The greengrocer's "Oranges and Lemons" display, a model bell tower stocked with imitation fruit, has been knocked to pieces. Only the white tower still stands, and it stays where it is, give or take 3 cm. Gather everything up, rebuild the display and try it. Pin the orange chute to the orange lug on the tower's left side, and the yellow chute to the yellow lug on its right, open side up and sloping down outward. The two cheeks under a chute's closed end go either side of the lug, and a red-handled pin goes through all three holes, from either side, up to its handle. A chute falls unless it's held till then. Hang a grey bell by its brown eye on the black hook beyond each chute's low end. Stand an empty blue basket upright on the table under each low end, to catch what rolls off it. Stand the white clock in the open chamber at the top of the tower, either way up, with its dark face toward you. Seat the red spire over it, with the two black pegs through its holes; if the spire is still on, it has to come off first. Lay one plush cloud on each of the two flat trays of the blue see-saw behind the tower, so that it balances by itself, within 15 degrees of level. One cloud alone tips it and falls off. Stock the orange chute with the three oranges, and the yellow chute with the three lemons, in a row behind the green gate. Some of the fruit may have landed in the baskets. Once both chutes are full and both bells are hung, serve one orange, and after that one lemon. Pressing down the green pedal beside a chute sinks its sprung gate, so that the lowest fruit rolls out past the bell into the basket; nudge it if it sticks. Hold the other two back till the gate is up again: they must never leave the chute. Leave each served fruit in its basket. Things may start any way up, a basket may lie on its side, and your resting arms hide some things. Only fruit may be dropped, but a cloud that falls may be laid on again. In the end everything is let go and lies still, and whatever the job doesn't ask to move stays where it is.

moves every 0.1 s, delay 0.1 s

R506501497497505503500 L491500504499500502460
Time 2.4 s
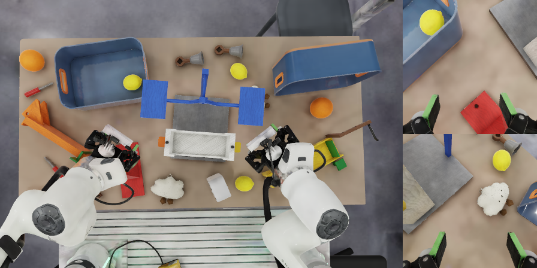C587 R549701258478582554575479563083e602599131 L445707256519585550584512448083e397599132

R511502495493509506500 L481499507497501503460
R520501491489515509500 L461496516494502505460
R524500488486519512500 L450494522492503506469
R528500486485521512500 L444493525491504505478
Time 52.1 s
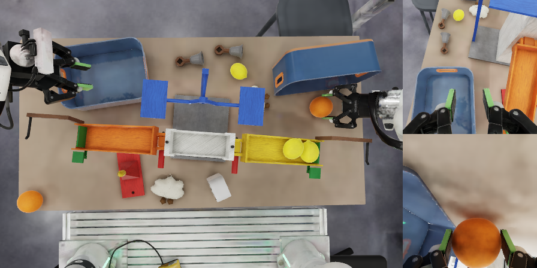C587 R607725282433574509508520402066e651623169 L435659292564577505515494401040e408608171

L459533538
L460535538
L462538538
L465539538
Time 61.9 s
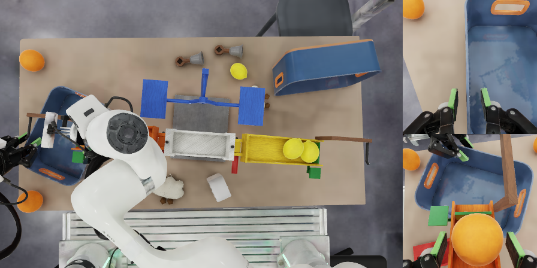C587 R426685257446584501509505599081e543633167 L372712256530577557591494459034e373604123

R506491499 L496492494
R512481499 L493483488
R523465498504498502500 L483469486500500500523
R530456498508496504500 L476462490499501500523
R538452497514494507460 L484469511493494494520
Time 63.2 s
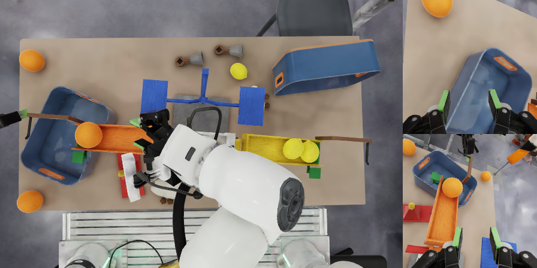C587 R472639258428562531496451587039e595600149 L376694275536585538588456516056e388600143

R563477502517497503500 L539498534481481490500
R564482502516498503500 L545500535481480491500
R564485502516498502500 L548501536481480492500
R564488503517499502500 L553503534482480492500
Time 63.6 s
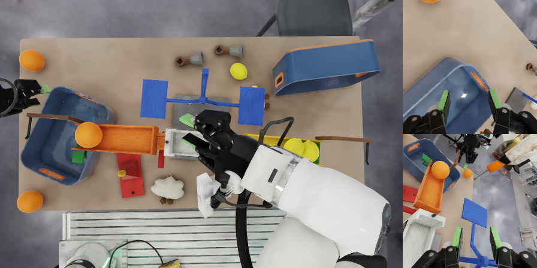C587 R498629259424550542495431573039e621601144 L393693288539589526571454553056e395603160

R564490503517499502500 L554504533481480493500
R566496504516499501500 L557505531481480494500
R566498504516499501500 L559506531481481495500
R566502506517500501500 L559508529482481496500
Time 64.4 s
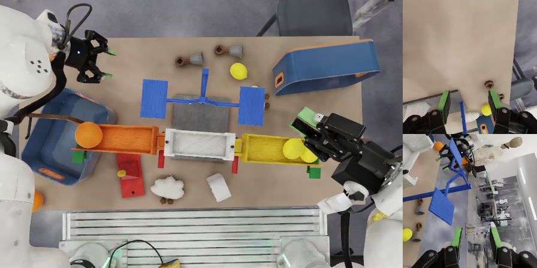C587 R552627264423521560498405530039e662626133 L441699311542591502519489598056e414623190

R563519509515503500500 L561515521490491499500e511544533
R561523510511502500500 L561518518495495499500e510542527
R560525510507502500500 L558521517
R559529512503501500500 L550524512
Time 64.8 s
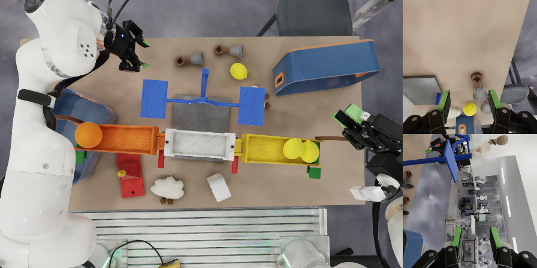C587 R578634268425509566499401512039e676646128 L466706319543590497507500600056e420640202

R557532512 L546526508
R553537515 L527520505
R551538517 L516513503
R545543520 L506505501
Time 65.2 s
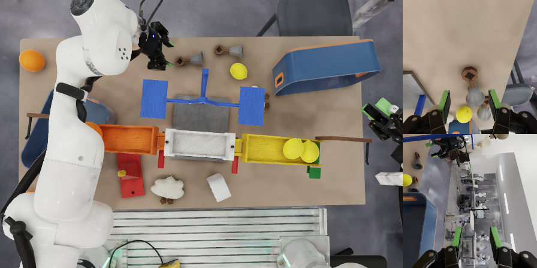C587 R601648274426508567499401511039e681662123 L481715323543590497507500600056e424653207

R542545521 L503502499
R532550527e507540518
R525551532e506542527 L501502499
R506544536
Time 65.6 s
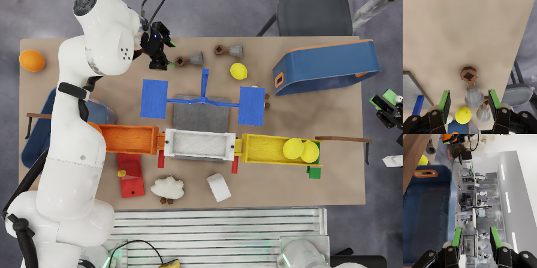C587 R617667283426508567499401511039e683674127 L482716323543590497507500600056e425654208

R494535536
R488517525
R491511516e499509519
R498505505e499509505
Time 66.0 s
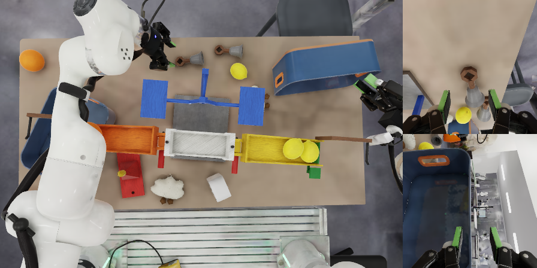C587 R614679295425507566499401510039e684683139 L482716323544590497507500600056e424654208

R501503501
R502502500
R502501500
hold
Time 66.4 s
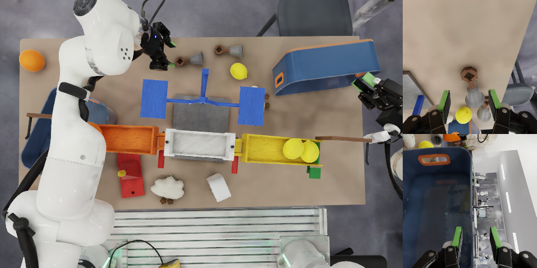C587 R614680296426507566499401510039e684685141 L482716323544590497507500600056e424655208

hold
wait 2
R494501506 L504508500500501500500
R488501511 L509517499500502500500
R481502518 L513526500500503500500
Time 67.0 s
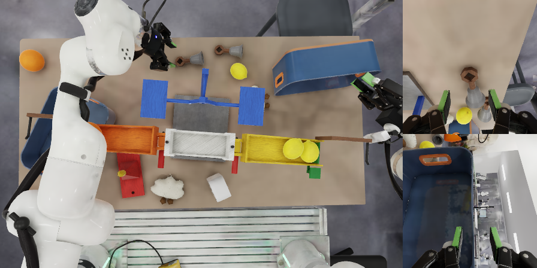C587 R613681297425508566499401511039e683685142 L483718322544590496508501600056e425656208

R480502521 L514527501501503500500
R485502517 L512521501501503500500
R489501513 L509516501
R496501505500501500460 L504506501500501500460
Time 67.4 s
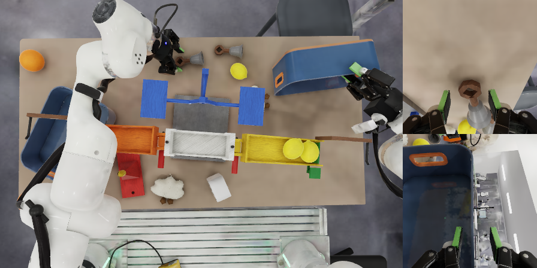C587 R606681303425508566499401510039e682684151 L488728322543590494513500599056e426664210

R499500502500501500460e499505502 L501501501500500500460e498507502
R500500500500501500463e500505500 L499498500500500500460
R500500500500500500472 L500499500500500500460
R500500500500500500481 L500500499500500500465
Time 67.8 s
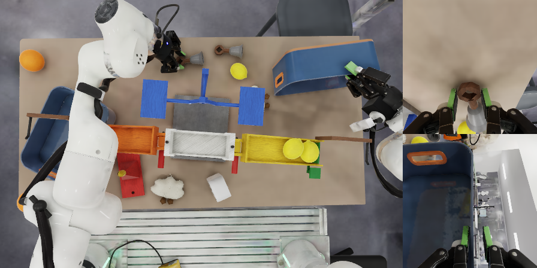C587 R605682304426508567499401511014e682684152 L489729322544590494513500599035e426667211

R500498500500500500490 L500500500500500500466
L500500500500500500466
hold
hold
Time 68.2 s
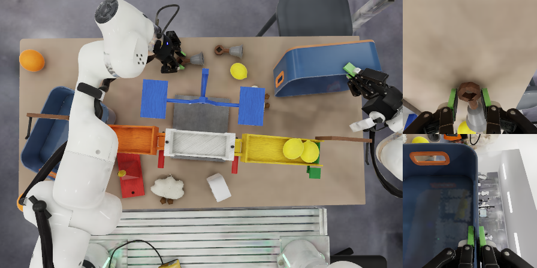C587 R605682304426508567499401511004e682684152 L489729322544590494513500599034e426666211

hold
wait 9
R501492501 L495491500
R501483502498500500496 L490481501
R505481507489500499496 L480462502504503501490
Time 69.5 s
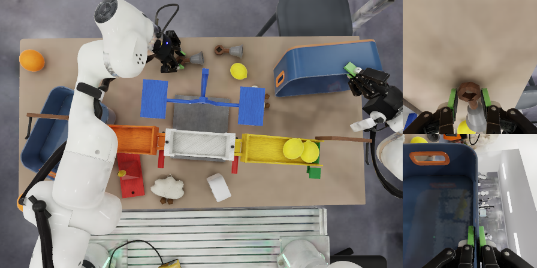C587 R605679304426508567499401511004e682681152 L488727323544590494513500599034e425664210

R507486511480500498496 L474452503509507502490
R511491514476500497496 L470446500514511504490
R510494514476499497496 L468447498517513505490
R512502512476499498496 L465450494518514505490
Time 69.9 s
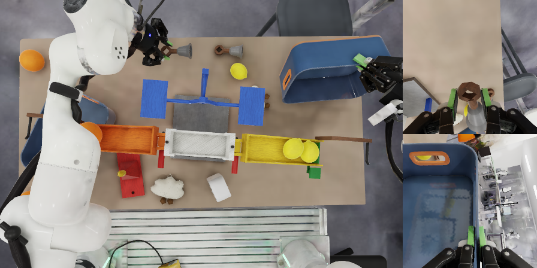C587 R608674308427528562496408538004e679660155 L477706324540591503526485596034e424647204

R512504512476500498496 L463450489517514505490
R511508510477500498496 L461453483516513506490
R510511509477500498496 L461454480516513507490
R512515507477503499496 L460458474516513508490
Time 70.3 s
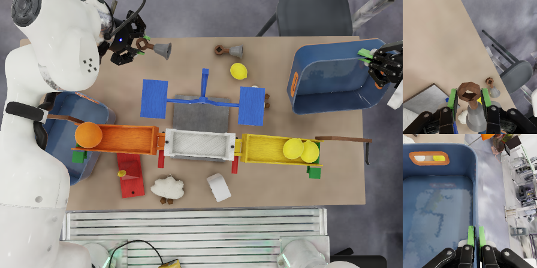C587 R612676312428550548494426567003e671645162 L462685320535592518547466582034e420624189

R513518506477506499496 L459459470516512508490
R513521502478509500496 L459463464515512508490
R514523500479509501496 L459466462514512509490
R515527498479509501496 L459470459513512510490
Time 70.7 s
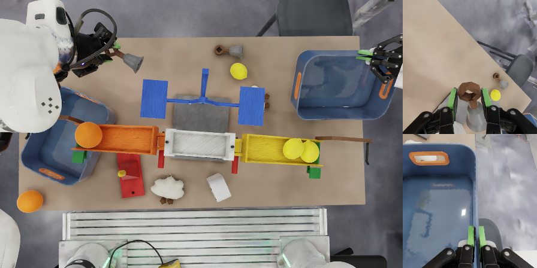C587 R617684313433565536501452588003e664638169 L446667309528590533565457562034e410607168

R516528497478510502496 L460472457513511510490
R515530495479510503496 L460477452513511510490
R515532492479510504496 L459480451513511511490
R517532484481512504496 L461485448513511512490
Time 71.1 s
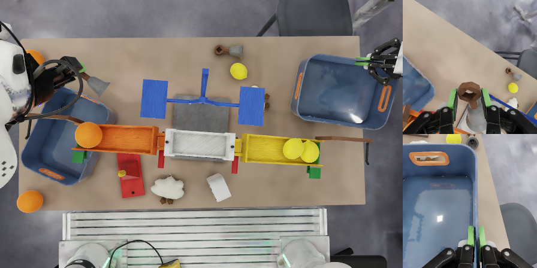C587 R623697311436573524517482597003e661637174 L429654291521586546581459541034e393600144

R518529479484515504496 L461488448512511513490
R519520464491519503496 L462496447512512514490e472515431
R519513453497522502496 L461500447512512514490e477521429
R514506442500524501496e501464426 L462509447513512516490
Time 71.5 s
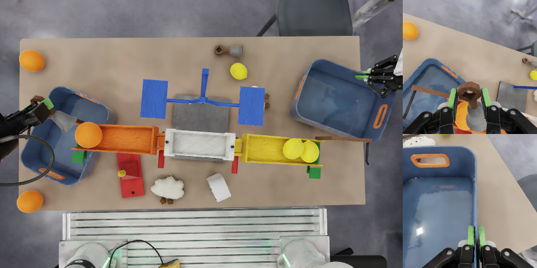C587 R631707301438574526540502592003e661634167 L413648270513580558594471519034e378604117

R509503440500523500496e492467427 L462516447514512517490
R504499441501522500496 L464530455514512519490
R502499440500521500496 L466541463513512521490
R492499440500514500496 L475548481511510519490
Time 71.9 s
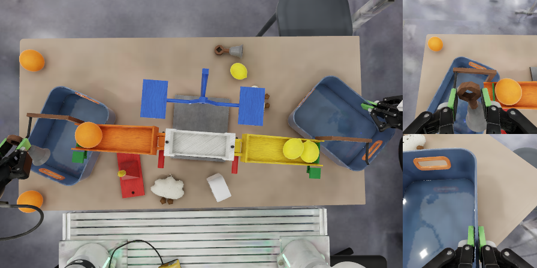C587 R635709278450574545568502573003e658621139 L397655251503570571600497499034e373617091

R486498441500508500496 L483546493509508515490
R486500453501503501496 L491534501506506510490
R488503463 L495522502504504506490
R493507483 L499508501502502502490
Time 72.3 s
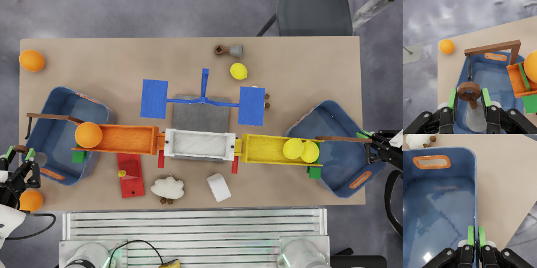C587 R630709256455574550576502565004e650616118 L390671248497562578598519489034e380619084

R498510495 L500504499
R501506502500500500530 L502502499
R500503502500500500530 L502502499
R501500500500500500528 L502502499
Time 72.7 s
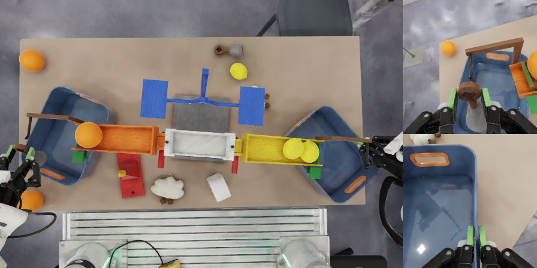C587 R629712254455574550576502565009e650617115 L389672248496561579597520489034e382618085

R501501500500500500519 L502502499
R501501499500500500511 L502502499
L501501499e494503499
Le494503499
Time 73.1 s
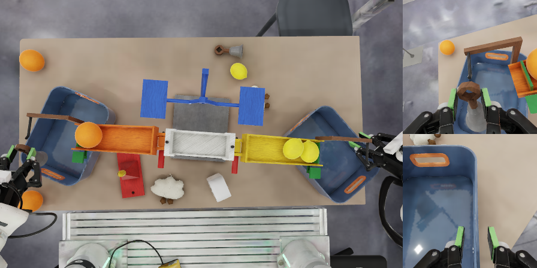C587 R629712254455574550576502565033e650617115 L390672248497561579597520488034e381618085

hold
hold
hold
hold
